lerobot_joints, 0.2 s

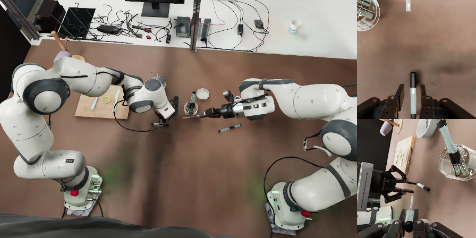R joints 26 11 12 -139 107 133 -73, 360 -70 167, -2 89 -45, 23 -43 -87, 14. L joints 5 24 -50 -134 29 151 23, 355 135 75, 0 -11 -99, -100 -2 1, 28. Camera -146 23 1168, 43 3 -90, 8 -100 1
{"right_j1.pos": 26.0, "right_j2.pos": 10.8, "right_j3.pos": 11.5, "right_j4.pos": -139.4, "right_j5.pos": 107.3, "right_j6.pos": 132.7, "right_j7.pos": -72.5, "right_grip.pos": 16, "left_j1.pos": 5.4, "left_j2.pos": 23.6, "left_j3.pos": -50.4, "left_j4.pos": -134.2, "left_j5.pos": 28.6, "left_j6.pos": 150.8, "left_j7.pos": 23.0, "left_grip.pos": 32}

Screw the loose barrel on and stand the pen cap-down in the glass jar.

{"right_j1.pos": 26.0, "right_j2.pos": 10.8, "right_j3.pos": 11.5, "right_j4.pos": -139.4, "right_j5.pos": 107.3, "right_j6.pos": 132.7, "right_j7.pos": -72.5, "right_grip.pos": 0, "left_j1.pos": 5.3, "left_j2.pos": 23.0, "left_j3.pos": -48.7, "left_j4.pos": -135.4, "left_j5.pos": 30.4, "left_j6.pos": 149.5, "left_j7.pos": 22.4, "left_grip.pos": 32}
